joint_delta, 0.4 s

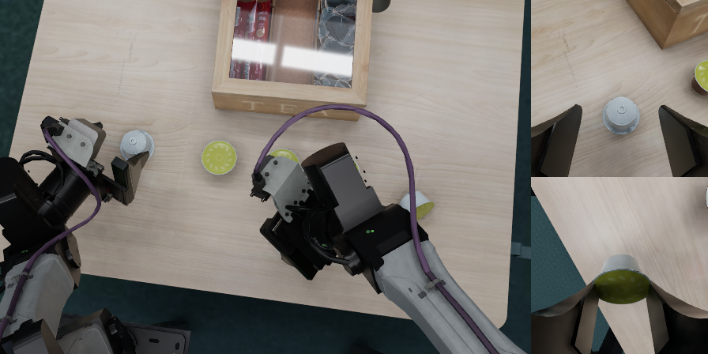R joints 38 84 47 -32 -24 -17, 185 -11 64, 2 54 -84, 86 -44 -26, 47. L joints 32 73 13 31 51 22, 295 266 76, 87 -38 -30, -39 -92 2, 80. Camera 98 21 950, 20 3 -98, 14 -99 0

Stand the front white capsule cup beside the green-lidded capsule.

R563654691366683718463 L548643475694624510499
